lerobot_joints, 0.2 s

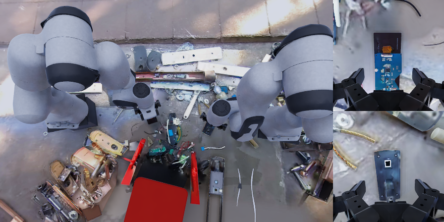R joints 7 25 -1 -164 -8 183 79, -7 -225 64, 0 -11 -99, -45 -89 10, 85. L joints -7 32 0 -152 6 184 26, 52 136 49, 0 0 -100, -39 92 0, 85. Camera -224 18 1141, 25 1 -97, 6 -100 0
{"right_j1.pos": 6.8, "right_j2.pos": 25.1, "right_j3.pos": -1.1, "right_j4.pos": -164.0, "right_j5.pos": -8.4, "right_j6.pos": 182.8, "right_j7.pos": 79.2, "right_grip.pos": 100, "left_j1.pos": -6.8, "left_j2.pos": 31.9, "left_j3.pos": 0.5, "left_j4.pos": -152.3, "left_j5.pos": 5.8, "left_j6.pos": 184.4, "left_j7.pos": 25.6, "left_grip.pos": 100}

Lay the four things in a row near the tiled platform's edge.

{"right_j1.pos": 7.9, "right_j2.pos": 28.0, "right_j3.pos": -2.1, "right_j4.pos": -163.9, "right_j5.pos": -8.3, "right_j6.pos": 186.8, "right_j7.pos": 78.7, "right_grip.pos": 100, "left_j1.pos": -7.1, "left_j2.pos": 33.5, "left_j3.pos": 0.6, "left_j4.pos": -151.5, "left_j5.pos": 5.6, "left_j6.pos": 185.2, "left_j7.pos": 25.6, "left_grip.pos": 100}
